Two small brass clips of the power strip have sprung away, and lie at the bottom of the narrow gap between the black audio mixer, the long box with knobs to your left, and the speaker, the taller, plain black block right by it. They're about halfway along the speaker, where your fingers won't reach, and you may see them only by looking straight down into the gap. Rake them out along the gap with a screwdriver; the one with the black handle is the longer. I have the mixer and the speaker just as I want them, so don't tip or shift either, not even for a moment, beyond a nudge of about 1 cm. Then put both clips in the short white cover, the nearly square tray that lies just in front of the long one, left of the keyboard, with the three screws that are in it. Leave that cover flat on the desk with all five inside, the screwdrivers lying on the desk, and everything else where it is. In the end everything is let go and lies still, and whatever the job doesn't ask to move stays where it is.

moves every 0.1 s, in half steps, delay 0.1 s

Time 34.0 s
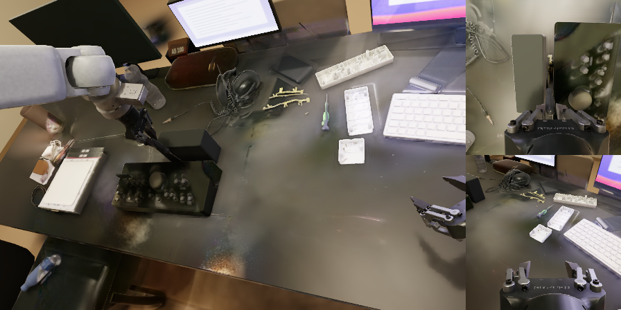C550 R531642314470564571592500539061e579545188 L380641380481598511477506403019e366504314

L517504487
L516506489
L519506488
L511506488
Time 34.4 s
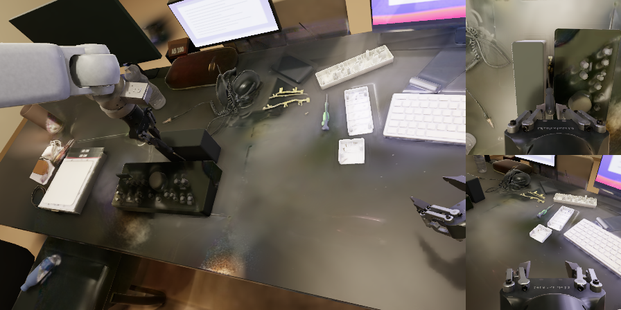C550 R531642314470564571592500539061e579545188 L383641379481598511477506403019e367504314

L511506488
L513506488
L517506487
L515506487
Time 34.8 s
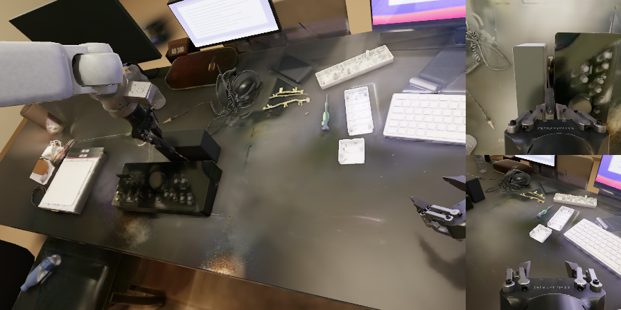C550 R531642314470564571592500539061e579545188 L385641379481598511477506403019e368504315

L509506489
L505506488
L503504489
L503504489
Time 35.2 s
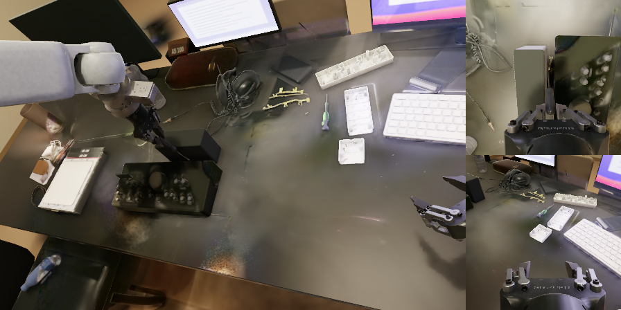C550 R531642314470564571592500539061e579545188 L386641379481598511476506403019e369504315

L503506489
L503504489
L504504491
L504504491
L502504491
L500504494
L500504494
L503500495499500504490
L507496496500498508490
L497498497500500506490
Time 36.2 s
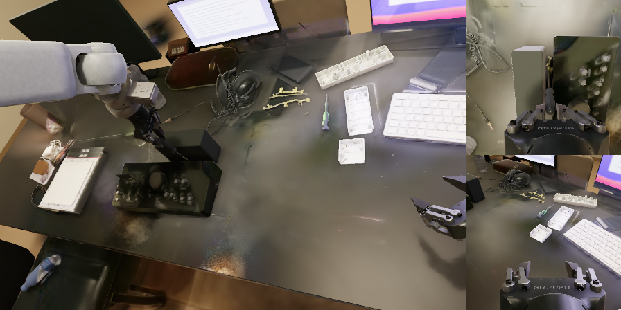C550 R531642314470564571592500539061e579545188 L386641377478597511477505403019e370503315

L484502501
L480504502
L488504501e513496500
L501502504e521492500
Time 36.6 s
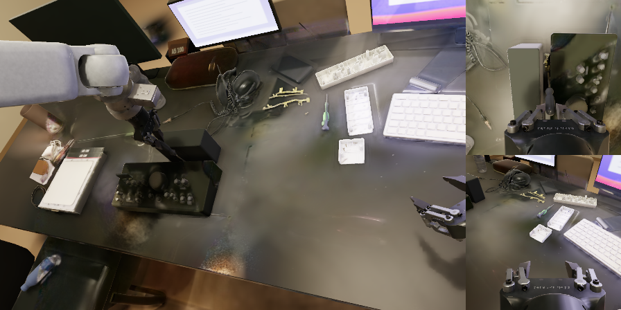C550 R531642314470564571592500539061e579545188 L385642377478597510476505403019e372503315

L507500502
L513500500
L518500499
L524500497
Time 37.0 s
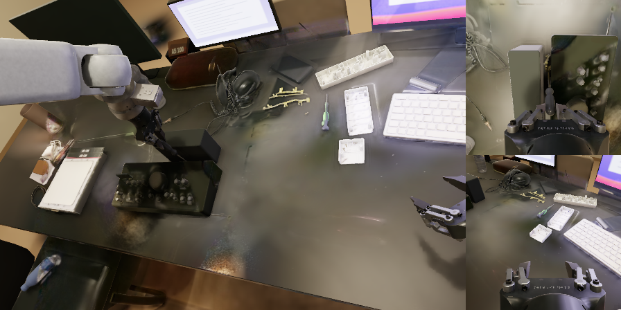C550 R531642314470564571592500539061e579545188 L387642377477597510476505403019e375502315

L524500497
L524500497e527492500
L526500497e531492499
L514498498
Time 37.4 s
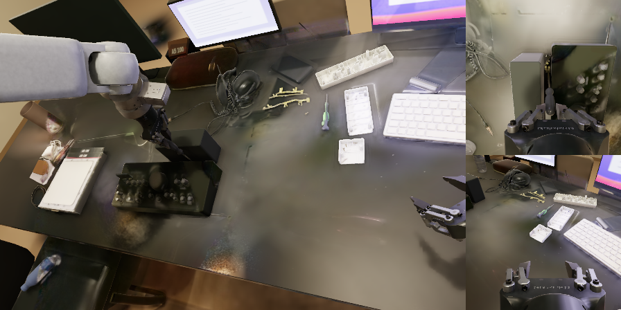C550 R531642314470564571592500539061e579545188 L392642376478597510476505403019e378502316

L510500499
L514500498
L518500499
L510500499e518494499
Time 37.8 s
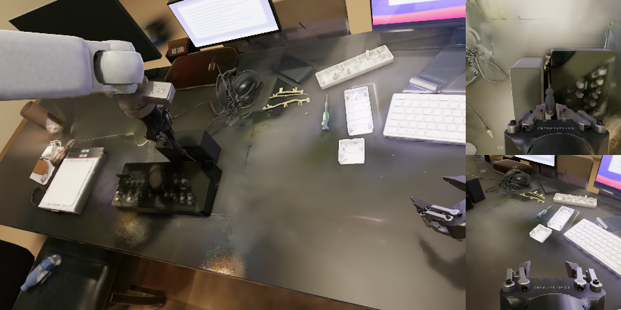C550 R531642314470564571592500539061e579545188 L395642375477597510476505403019e381501316

L508500500e520494498
L508500500
L512500499
L512500499
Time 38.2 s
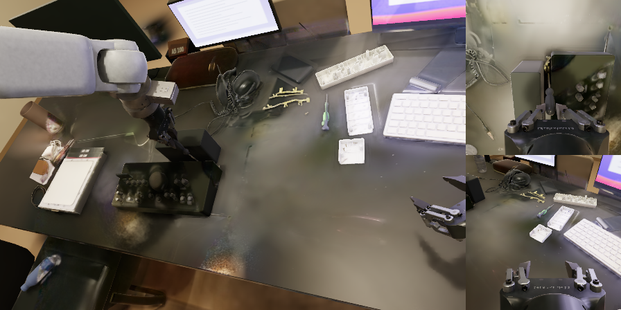C550 R531642314470564571592500539061e579545188 L397642374477597510476505403019e384501316

L510500499
L504500501
hold
hold
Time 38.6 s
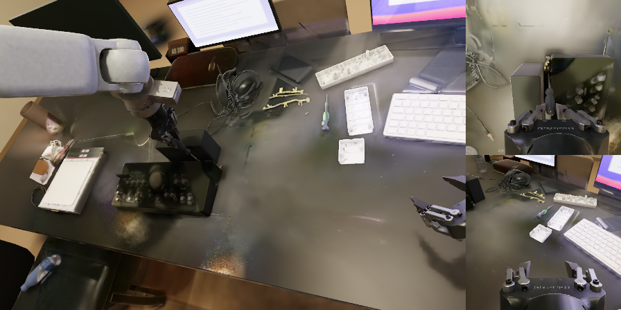C550 R531642314470564571592500539061e579545188 L398642374477597510476505403019e385501316

hold
L507498502
L513498502
L521498500
L521498502
L525500501
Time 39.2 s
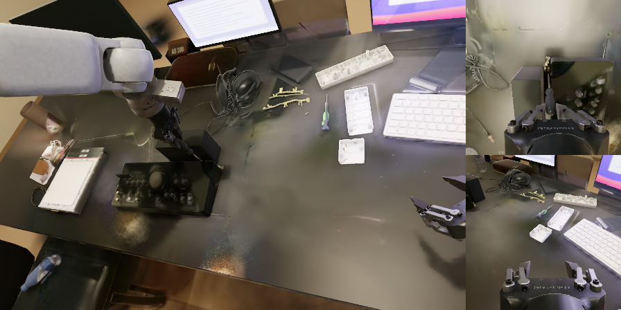C550 R531642314470564571592500539061e579545188 L401642373477597510476505403019e386501316

L525500501
L517498501
L515498502
L515498502
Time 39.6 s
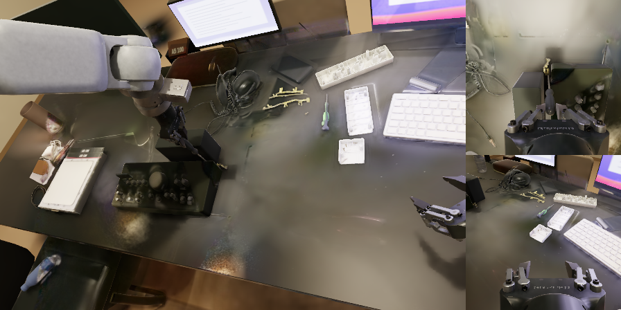C550 R531642314470564571592500539061e579545188 L404642373477597510476505403019e388501316

L517500501
L511498503
L513498502
L513498502
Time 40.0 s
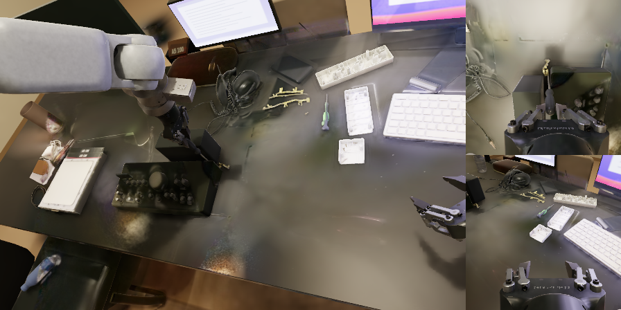C550 R531642314470564571592500539061e579545188 L407642372477597510476505403019e389501316

L513498502
L511498503
L507498504
L504498505
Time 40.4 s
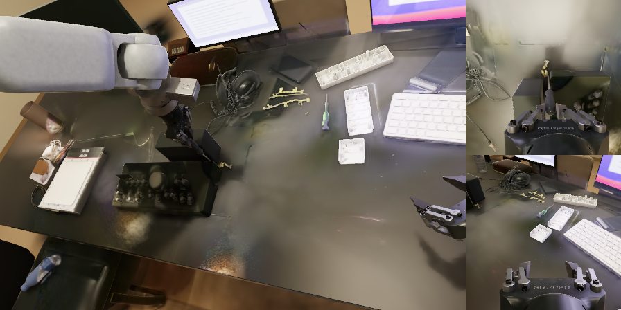C550 R531642314470564571592500539061e579545188 L409642371477597510476505403019e390501316

L502498506
L502498506
L500498506
L500500506
L499500504
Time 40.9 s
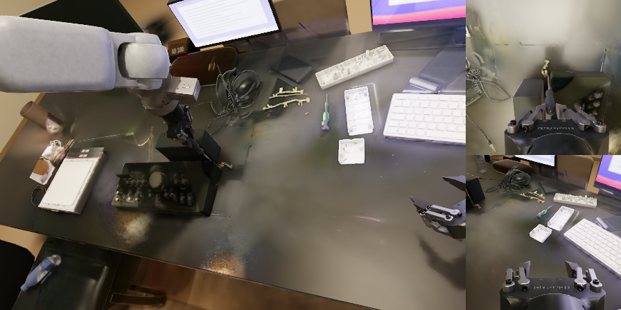C550 R531642314470564571592500539061e579545188 L409642372477597510476505403019e390501316

hold
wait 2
L493498504501500498490
L487496506500500494490
L490496507
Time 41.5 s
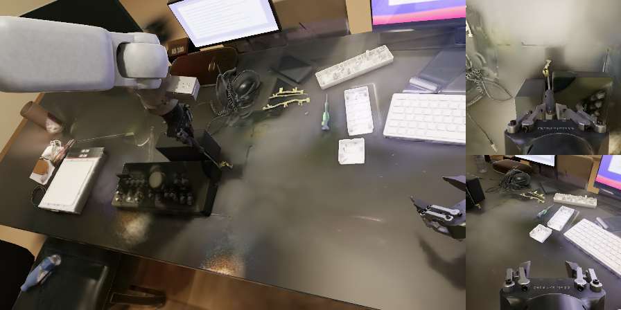C550 R531642314470564571592500539061e579545188 L409642373480597511476506403019e389501316

L496500507
L504500505
L505500503
L512500499
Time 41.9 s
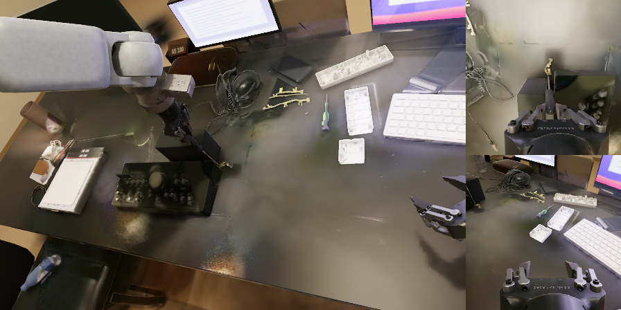C550 R531642314470564571592500539061e579545188 L408642374480597511476506403019e388502317

L518500497
L526500497
L529498498
L530498497
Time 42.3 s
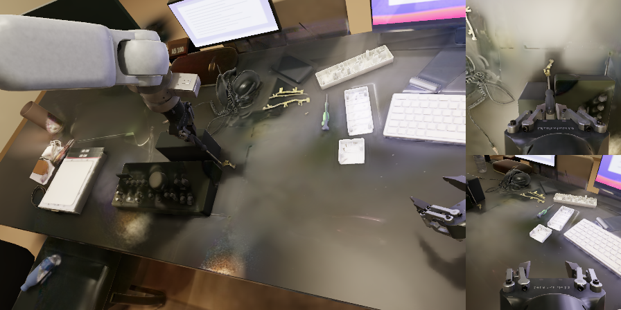C550 R531642314470564571592500539061e579545188 L413642373480597511476506403019e391502317

L530498497
L532500497
L534500496
L532500497
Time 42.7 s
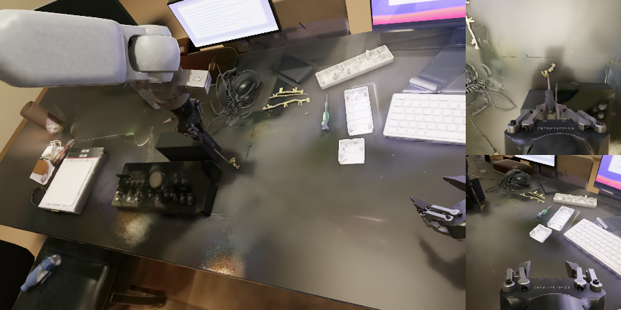C550 R531642314470564571592500539061e579545188 L419642373480597511476506403019e394503317

L530498497
L518492499
L508486500
L501470502
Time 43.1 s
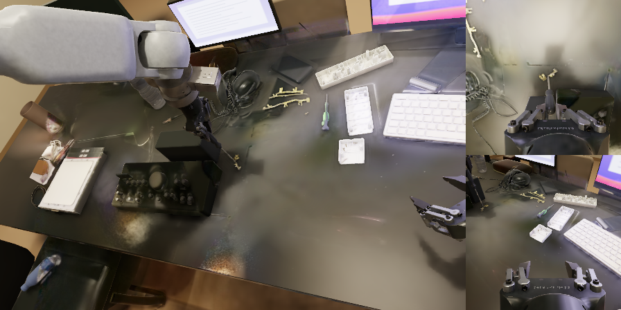C550 R531642314470564571592500539061e579545188 L423641372480597510476505403019e397502317

L497456503
L497470503
L496490499
L496502493
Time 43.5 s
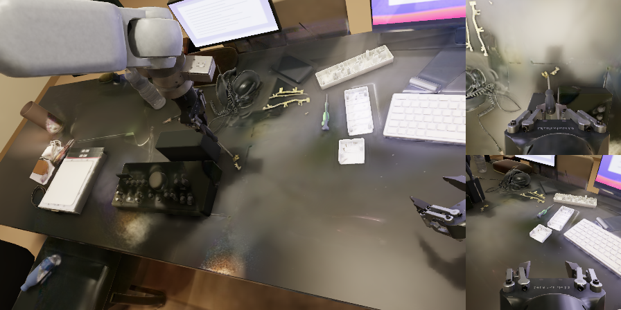C550 R531642314470564571592500539061e579545188 L423636373481597511476506403019e396500315

L496502495
L496500495
L496500495
L498502494
L499500496
hold
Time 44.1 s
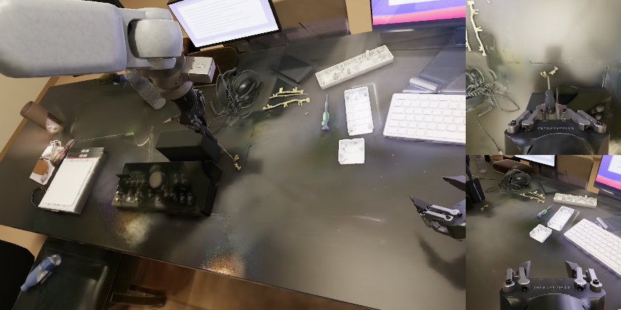C550 R531642314470564571592500539061e579545188 L423636373480597511476506403019e395500315

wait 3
L503504497502496493490
L507508494504492486490
L510512485504488478490
L515516481505488474490
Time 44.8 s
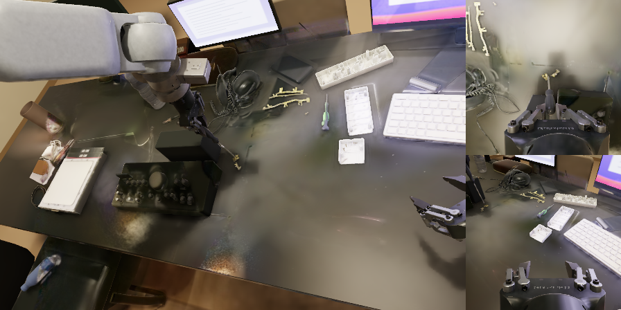C550 R531642314470564571592500539061e579545188 L424637372489599513482511402019e389500315

L517518478506486469490
L520518475507484467490e440496488
L517518474507484467490e444496485
L514518475507484469490
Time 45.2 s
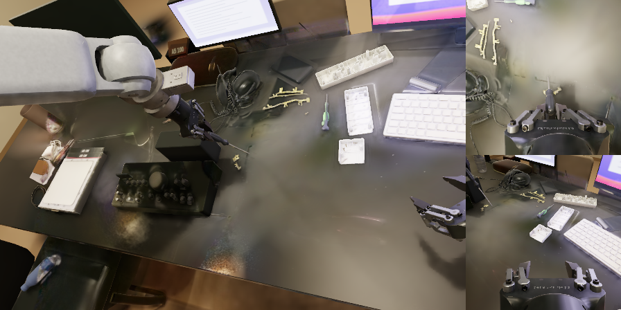C550 R531642314470564571592500539061e579545188 L427640369510598519497519402019e374501314

L513522473505484467490
L515520475505484467490
L515520475505484467490
L515520475507484467490
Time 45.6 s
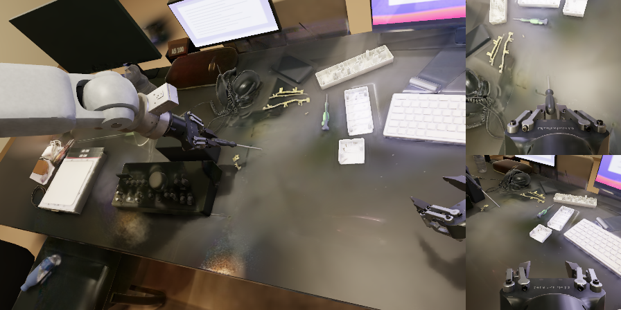C550 R531642314470564571592500539061e579545188 L430643366530592527513524404019e358506312

L514524471505484467490
L514524471505484467490
L515522475505484467490
L515522473505484467490
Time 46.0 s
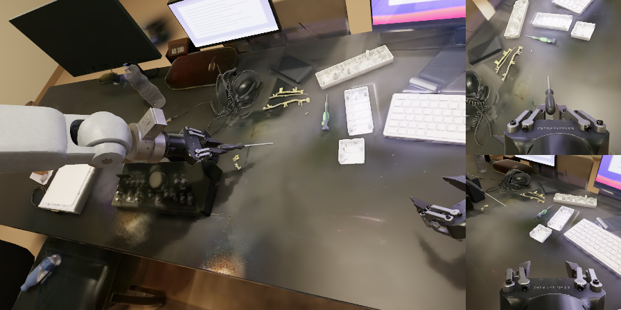C550 R531642314470564571592500539061e579545188 L433647363548580536530524408019e345516310

L514522475505482467490
L513526473505482467490
L515530475506484469490e460582499
L517532474505484467490e470586503
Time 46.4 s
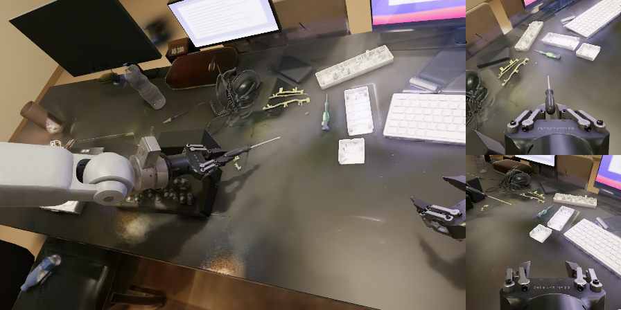C550 R531642314470564571592500539061e579545188 L436651359560565547546519414019e337530310

L518534476507482467490
L516542477507482467490
L516554477506484469490
L511562482506484471490
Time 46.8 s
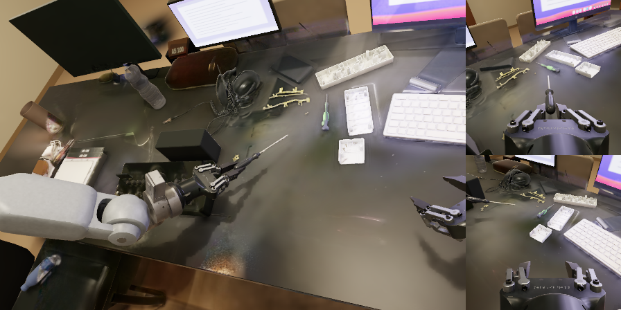C550 R531642314470564571592500539061e579545188 L441658353568546557560510421019e335548313

L512564484507486475490e512620507
L507560488505488480490e501614489
L499544498504488486490
L501534504504492491490
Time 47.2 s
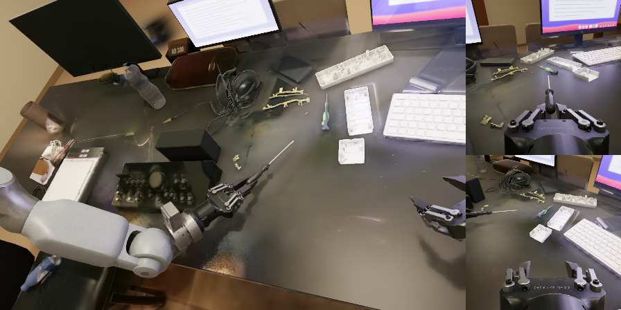C550 R531642314470564571592500539061e579545188 L444668349569534564568503426019e338568314

L502532501502496493490e492554479
L499530502503496497490e480552468
L493524506501496498490
L496518509
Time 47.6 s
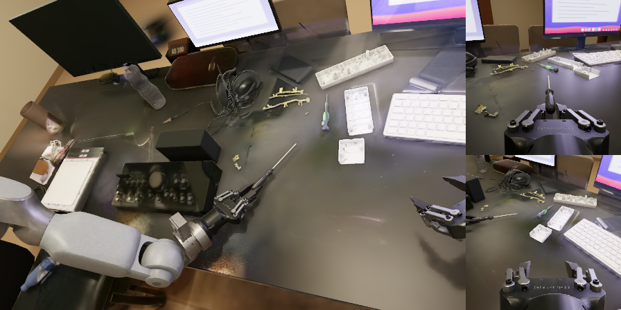C550 R531642314470564571592500539061e579545188 L445673348569530566569500427019e337577311

L496516509e487526479
L495516506e481530472
L492516507
L496516507502498499490
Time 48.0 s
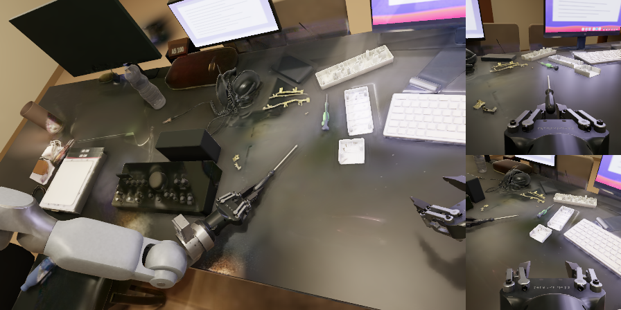C550 R531642314470564571592500539061e579545188 L445675348569530566569500428019e335581308

L498516507e492526481
L495512506e490520480
L492506507
L496502507
